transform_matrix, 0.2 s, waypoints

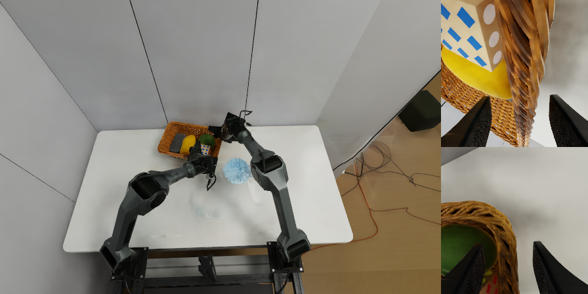R 524 -76 88, 38 21 -90, -26 -91 -32, 40. L 420 69 88, 59 34 -73, -81 23 -54, 48. Camera -132 -49 1020, 54 -2 -84, -4 -100 -1
right matrix: 0.888 -0.261 0.379 0.524 -0.355 -0.912 0.205 -0.076 0.292 -0.317 -0.902 0.088; gripper: 0.040
left matrix: 0.011 -0.808 0.589 0.420 -0.911 0.234 0.338 0.069 -0.411 -0.540 -0.734 0.088; gripper: 0.048

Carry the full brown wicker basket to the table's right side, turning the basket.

right matrix: 0.887 -0.268 0.376 0.524 -0.363 -0.908 0.209 -0.077 0.286 -0.322 -0.903 0.087; gripper: 0.000
left matrix: 0.012 -0.808 0.588 0.420 -0.911 0.234 0.339 0.070 -0.412 -0.540 -0.734 0.088; gripper: 0.008
